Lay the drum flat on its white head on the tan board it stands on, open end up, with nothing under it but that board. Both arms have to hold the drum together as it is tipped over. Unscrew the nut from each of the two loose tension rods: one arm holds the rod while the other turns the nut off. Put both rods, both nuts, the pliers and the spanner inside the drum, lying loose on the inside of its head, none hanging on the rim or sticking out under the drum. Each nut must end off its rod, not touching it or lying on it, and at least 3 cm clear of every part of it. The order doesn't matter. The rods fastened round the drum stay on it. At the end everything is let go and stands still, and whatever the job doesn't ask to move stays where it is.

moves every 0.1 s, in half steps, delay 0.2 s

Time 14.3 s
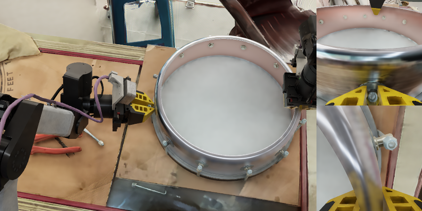C561 R576698363501600506599500486015 L492699366598518505506495400011

R498516490496506503490 L512508500494502501491
R498516490496506503490 L512508500494502501491
R498516490496506503490 L509508503494500501490
R498516490496506503490 L507508503494500501490
R496516490496506503490 L507508503494500501490
R496516490496506503490 L509508503494500501491
R498516490496506503490 L509508503494500501491
R498516490496506503490 L509508503494500501490
R498516490496506503490 L509508503492500501491
R496516490496506503490 L507508503494500501490
R498516490496506503490 L507508503494500501490
R498516490496506503490 L509508503494500501490
R499508494498504500514 L504504501496500501514
R500500500500500500513 L500500500500500500509
R500500500500502500528 L500502500500500500516
R500500488494510501517 L504496497500502500508
R499502480490516502509 L504496497500502500506
R498502478490518502500 L504496497
R498502478490518504500 L504496497
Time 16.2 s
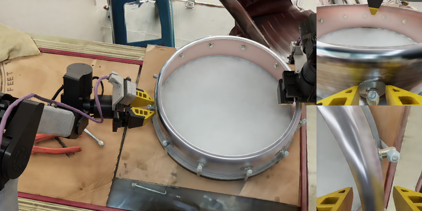C561 R576697366501599510600500494043 L492699366598518505506495400028

R498502478490520504500 L504496497
R497486458480520503500 L488498500493496505500
R499468441474518502500 L472498504485490510500
R496438476492514501500 L455490507470472517508
R494420513512512502500 L441474510459456521508
